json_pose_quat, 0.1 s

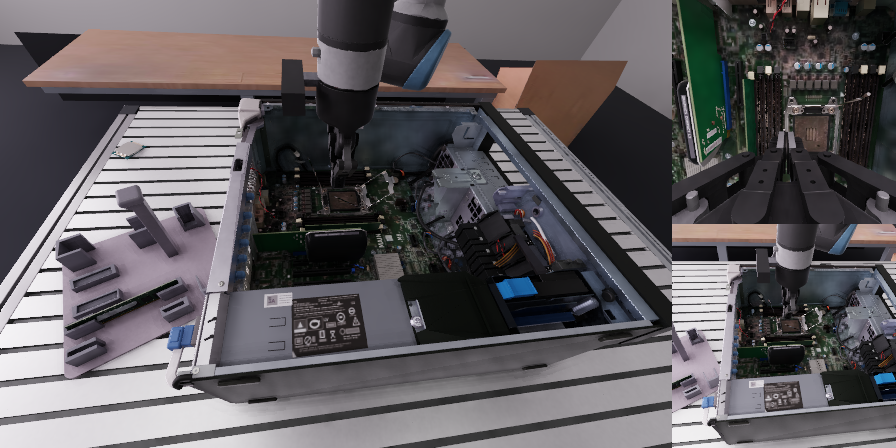R 326 166 118, 1 1 -100, -81 -59 -1, 1. Camera 631 313 414, -57 -26 -78, -50 87 7
{"arm": {"position": [0.326, 0.166, 0.118], "rotation": [0.004, -0.892, 0.451, -0.003], "gripper": 0.001}}

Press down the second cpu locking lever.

{"arm": {"position": [0.324, 0.166, 0.115], "rotation": [0.002, -0.892, 0.452, 0.000], "gripper": 0.000}}
